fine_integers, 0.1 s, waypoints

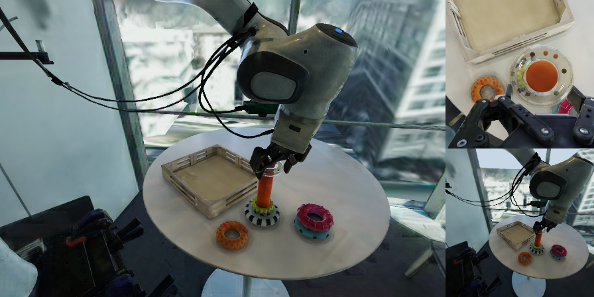R 598 -160 170, 11 33 -94, 95 -32 -1, 79. Camera 207 -444 489, 55 69 -47, 78 -62 0
59789,-15974,17042,-23554,-16900,-4189,7910

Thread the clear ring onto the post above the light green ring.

60257,-16218,11951,-23512,-17143,-4003,5747
